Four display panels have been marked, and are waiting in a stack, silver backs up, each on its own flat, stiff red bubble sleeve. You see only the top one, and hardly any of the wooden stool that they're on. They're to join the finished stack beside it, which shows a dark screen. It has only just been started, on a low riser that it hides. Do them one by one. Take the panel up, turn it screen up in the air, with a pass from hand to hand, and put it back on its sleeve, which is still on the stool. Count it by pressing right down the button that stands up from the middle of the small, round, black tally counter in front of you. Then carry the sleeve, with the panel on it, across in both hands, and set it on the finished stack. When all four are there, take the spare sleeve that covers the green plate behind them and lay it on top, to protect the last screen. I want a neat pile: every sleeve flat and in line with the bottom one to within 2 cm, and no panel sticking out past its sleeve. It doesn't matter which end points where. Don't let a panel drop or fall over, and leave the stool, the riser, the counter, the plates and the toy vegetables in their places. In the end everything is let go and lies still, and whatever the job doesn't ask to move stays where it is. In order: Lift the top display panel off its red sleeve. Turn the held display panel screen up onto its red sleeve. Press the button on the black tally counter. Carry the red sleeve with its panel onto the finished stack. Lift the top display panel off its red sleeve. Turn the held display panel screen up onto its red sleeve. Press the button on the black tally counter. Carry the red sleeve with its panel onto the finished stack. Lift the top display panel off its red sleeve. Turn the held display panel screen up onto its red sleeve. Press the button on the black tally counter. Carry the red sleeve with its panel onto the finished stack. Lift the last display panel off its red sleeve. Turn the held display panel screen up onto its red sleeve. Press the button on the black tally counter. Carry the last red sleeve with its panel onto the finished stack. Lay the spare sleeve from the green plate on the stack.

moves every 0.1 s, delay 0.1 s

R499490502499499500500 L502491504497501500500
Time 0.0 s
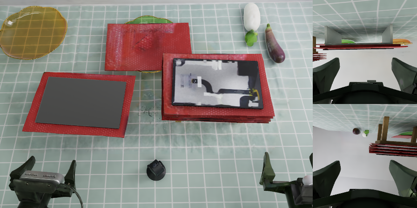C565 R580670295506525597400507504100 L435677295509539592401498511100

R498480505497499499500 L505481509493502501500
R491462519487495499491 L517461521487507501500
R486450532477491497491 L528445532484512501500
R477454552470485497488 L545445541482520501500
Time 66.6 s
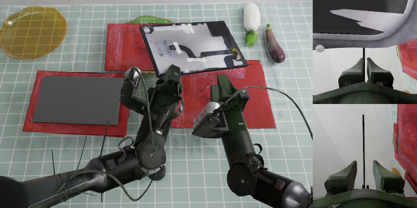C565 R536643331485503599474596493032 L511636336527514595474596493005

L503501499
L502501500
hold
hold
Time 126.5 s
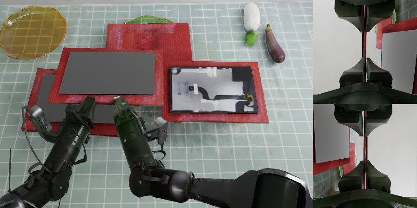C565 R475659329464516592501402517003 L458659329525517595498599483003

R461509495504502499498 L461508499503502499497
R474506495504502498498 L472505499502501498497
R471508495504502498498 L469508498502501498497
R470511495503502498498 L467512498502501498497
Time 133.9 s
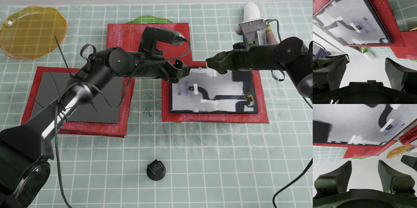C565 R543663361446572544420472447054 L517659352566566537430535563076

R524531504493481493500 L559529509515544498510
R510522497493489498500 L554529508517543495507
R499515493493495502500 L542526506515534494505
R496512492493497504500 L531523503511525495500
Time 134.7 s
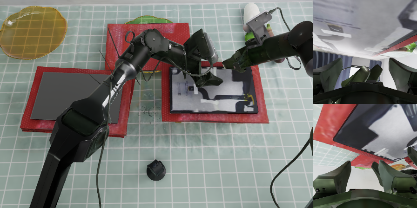C565 R553670365449579533428482433056 L543671358583556504487513598088

R496509494495499504500 L500505499
R497504496497500503500 L500506499
R497501498 L500505499
R498502498 L500504499
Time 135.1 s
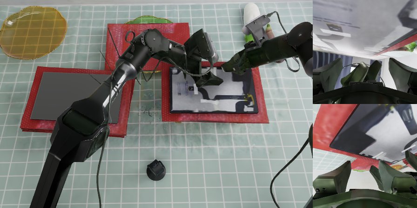C565 R552671364447579529430477433056 L543672358583556503487514598088

R499502498
R499502499
hold
hold
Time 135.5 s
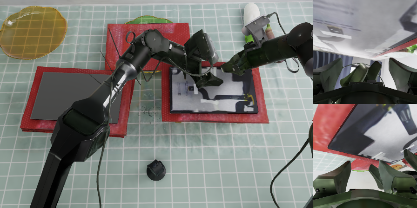C565 R552672364446579529430476433056 L543672357583556503487515598088

hold
R500502500 L499502500
R500504500 L498504500500501500500
R500508500 L498509500500502500500
R500512501 L498513500500504500500
R500513502 L498516500501504500500
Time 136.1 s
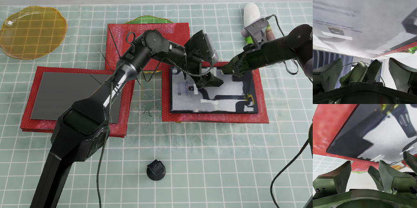C565 R551674362445579527430475433056 L543673357583556501488516598088

R501513504 L498516501
R502508505 L497510499
R502505505 L497506496501501500500
R502505504 L497507487500502501500
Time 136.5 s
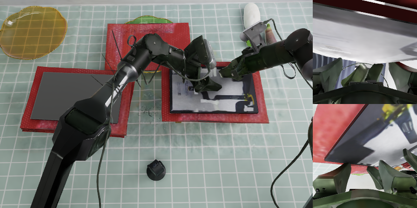C565 R551676362444579526431474432056 L543677356583555499492515599089

R502505504 L497507479
R502505504 L497507473499503502500
R502505504 L498507469499504502500
R502505504 L500505465499505502500
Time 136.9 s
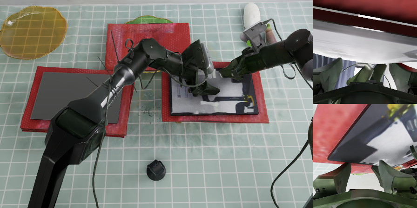C565 R551676362444579527431474432056 L541677352584555500491514599089

R502504503 L501505463499507502500
R502504503 L502504468499506501500
R502504502 L502503474498506501500
R502504502 L503503481498505501500
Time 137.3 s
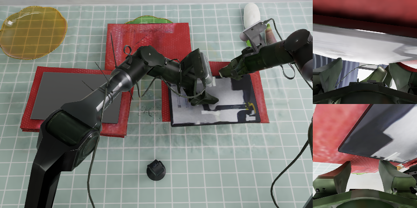C565 R551676363444578528431475432056 L540677346583555498494514599089

R502504501 L503503485499504501500
R502503501 L503503486499504501500
R502503501 L503503486499504501500
R502503501 L503503486499504501500
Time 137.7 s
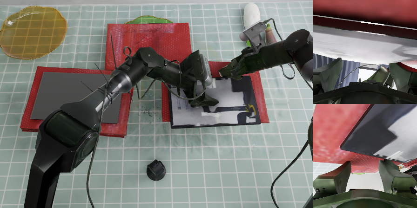C565 R551676363445578528431475432056 L540677345583555497494514599089

R502503501 L503503486499504501500
R502503501 L503503488498503501500
R502503501 L503502491498503501500
R502503501 L502502493
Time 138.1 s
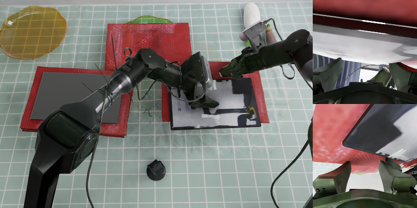C565 R551676363445578528431475432056 L541677343583555496495514599089

R502503501 L501502495
R502504501 L500502497
R501503501 L500502499
R501503501 L500502500
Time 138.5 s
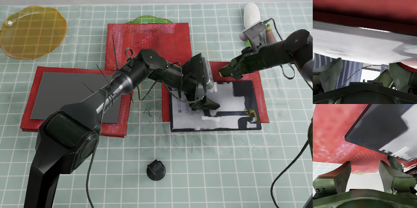C565 R551676363445578528431475433056 L541677341583555494497515599089

R501503501
R501503501
R501503501 L500502501
R501503501 L500502502
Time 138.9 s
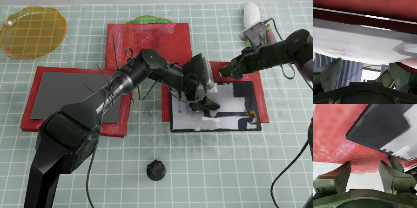C565 R551676363445578528430475433056 L541677341583556494497515599089

R501503501 L500502502
R501503500 L500502501
R501503500 L500501501
R501503501 L500501501
R501503501 L500501501
R501503500
R501503500
R501503500
R501503501 L499500505
R501503501 L499498509
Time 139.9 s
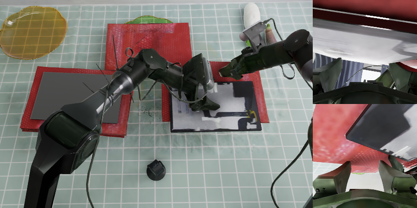C565 R551676363445578528430475433056 L541677341583556493498515599089

R501502500 L498487513
R501500500 L496477516500497500500
R501493500 L491466513496487500495
R501486500 L487456510492478499495
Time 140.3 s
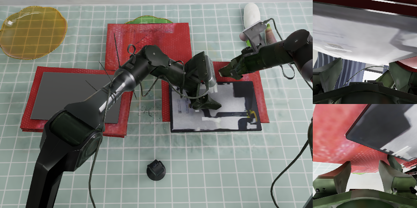C565 R551676363445578528430475433056 L542676341582557490499519598088

R501481500 L483455504486465498489
R500477499 L482457501483457496492
R498478497 L481463499481451494489
R497482495 L478467498480450491492
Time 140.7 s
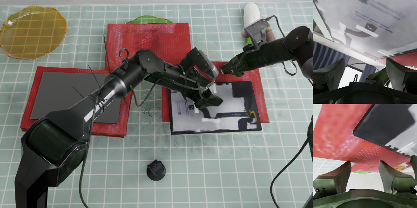C565 R552675365447580529428476434056 L538668337581559504468538587075

R497485495500497502500 L475469494481450487489
R497485495500497501500 L473470491482450484492
R497485495500497501500 L472472488482450479489
R498486495 L471474486483450476492
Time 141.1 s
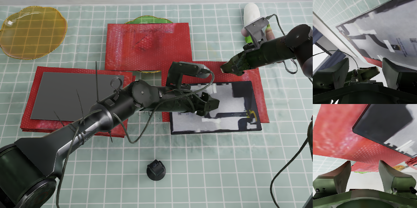C565 R552674364447580529429476434056 L533665329576558530436559548061

R498489496 L469477484484452472489
R499491498 L469481487486456473492
R500493499 L474480495492467476500
R501496500 L475482493493468472492
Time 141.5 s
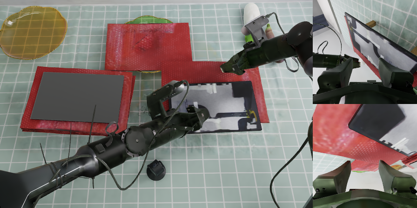C565 R551672363445579527430475433056 L526664318568552552439579501048

L476484488493467467493
L477490485492465462489
L477494488493465460492
L481503496496472467493
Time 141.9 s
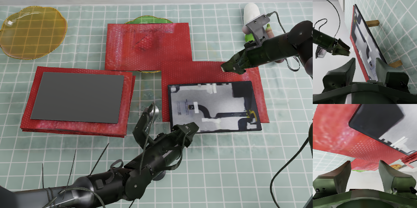C565 R552671363445579527430475433056 L521667309563541566469591474036

L485514502499478476500
L489520507502486486500
L492519509504492491500
L495508510505496494500
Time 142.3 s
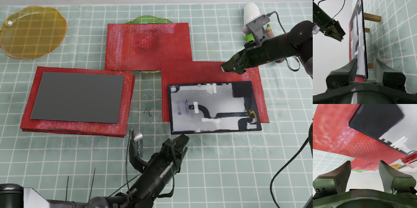C565 R552671363445579527430475433056 L518677306555534577495593463031

L496499509506497495500
L497490510506497496500
L497486510506497496500
L497484510506497497500
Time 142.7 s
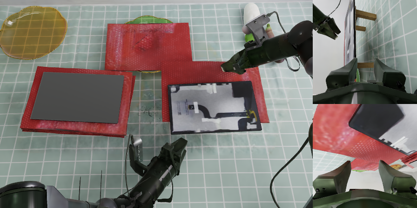C565 R552671363445579527430475433056 L518682306555533577497593462031

L497484510506497497500
L497483510506498497500
L497483510506498497500
L497486508505498497500
L497489506504498498500
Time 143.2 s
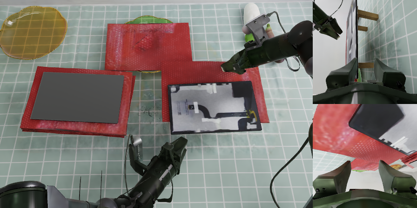C565 R552671363445579527430475433056 L518680307555531578498594465031

L498492504503499498500
L499494503
L499497501
hold
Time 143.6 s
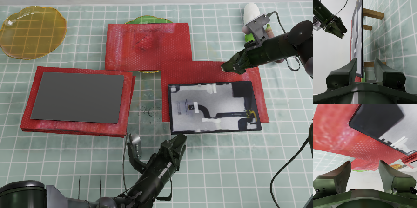C565 R552671363445579527430475433056 L517678308554527580500595468031

hold
hold
hold
L502501502499499500500
L504501505
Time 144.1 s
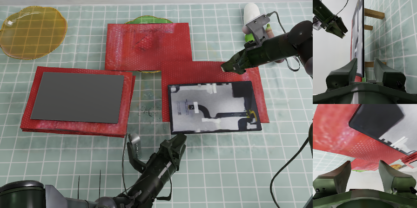C565 R552671363445579527430475433056 L517678308554527580500595468031

L507502512499498500500
L509504518499497500500
L511507520
L512510519
